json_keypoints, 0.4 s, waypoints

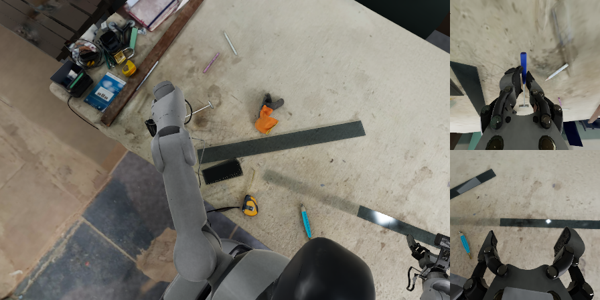R 458 -347 241, 77 21 -61, 25 -97 -1, 121. L 356 654 67, 1 2 -100, 43 90 3, 5. Camera 64 201 1413, 22 15 -96, 57 -82 0
{"right": {"points": [365.3, -372.1, 313.7, 439.7, -279.4, 241.5, 475.4, -415.4, 240.5]}, "left": {"points": [354.4, 651.0, 187.1, 361.5, 664.9, 67.4, 350.7, 642.2, 66.8]}}

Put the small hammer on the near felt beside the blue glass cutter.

{"left": {"points": [352.0, 638.7, 193.4, 357.8, 651.4, 73.8, 349.5, 633.2, 73.1]}}
